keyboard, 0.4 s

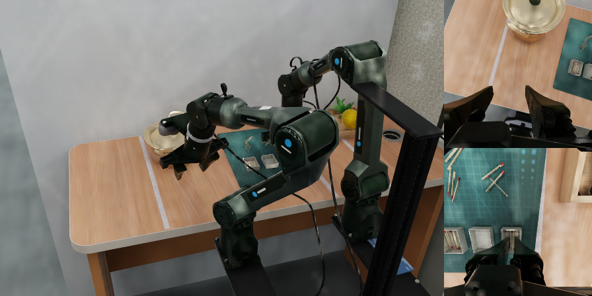R 194 711 1069, 1 100 -2, 97 0 23, 7. L -75 622 869, -20 92 33, 85 0 52, 60. Camera 734, 0 54 84, 100 0 0

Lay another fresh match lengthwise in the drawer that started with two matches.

R> r18 e1 x1
